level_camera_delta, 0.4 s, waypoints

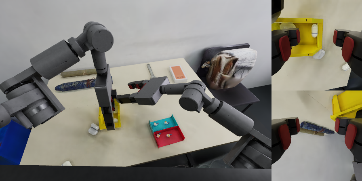R -78 612 549, -69 56 46, -57 -2 -82, 106. L -143 628 374, 0 99 -13, 6 -13 -99, 106. Base. Camera 1455, -1 74 67, 100 1 0

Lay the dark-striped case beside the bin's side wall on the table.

R501504499501499496500 L509534499500496500500
